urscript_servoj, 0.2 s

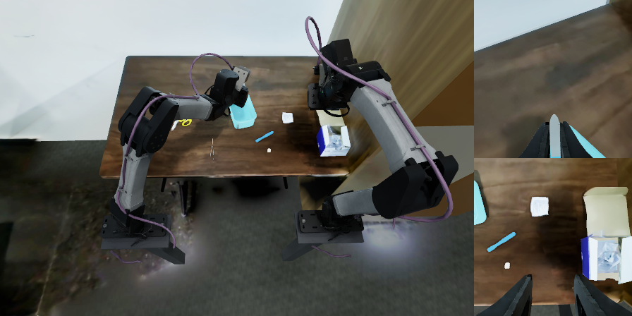R joints 13 75 76 -64 7 13, 305 -261 254, 47 -1 -88, -3 -100 0, 30. L joints -38 126 81 17 -7 -2, 490 -44 121, 77 -44 -46, -51 -86 -2, 7. Camera -197 1 867, 46 -2 -89, -3 -100 1
servoj([0.2256, 1.3154, 1.3280, -1.1087, 0.1169, 0.2252]) # right
rq_move(169) # right
servoj([-0.6622, 2.1969, 1.4133, 0.2992, -0.1245, -0.0398]) # left
rq_move(235) # left

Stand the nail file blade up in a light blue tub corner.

rq_move(165) # right
servoj([-0.6633, 2.1919, 1.4236, 0.3219, -0.1186, -0.0543]) # left
rq_move(250) # left
